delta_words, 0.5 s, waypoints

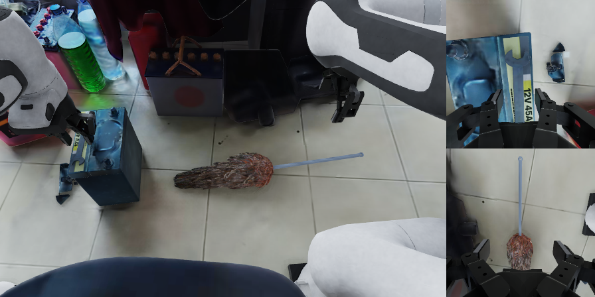R 233 491 424, 0 100 -1, 10 -1 -99, 85. L -349 588 396, 0 100 0, -100 0 -5, 43. Camera 812, 0 85 53, 100 0 0

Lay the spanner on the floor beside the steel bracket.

L left 1 down 4 tipaway 0 close 43
